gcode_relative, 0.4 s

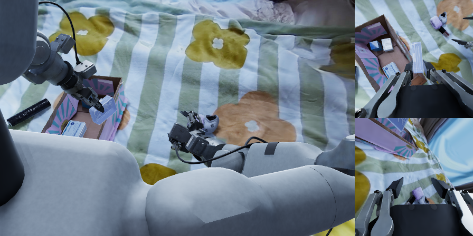R 532 -123 149, 75 51 -43, 64 -39 66, 76. L 522 103 189, 23 -33 -92, -48 -86 19, 24. Camera -184 -224 1006, 65 9 -75, 14 -99 1

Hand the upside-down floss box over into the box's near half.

T1 G91 G1 X-4.7 Y-22.1 Z-13.6 A8.8 B8.9 C-9.5 S76.2
T2 G91 G1 X-14.4 Y35.2 Z-6.8 A5.4 B-2.3 C8.1 S11.2
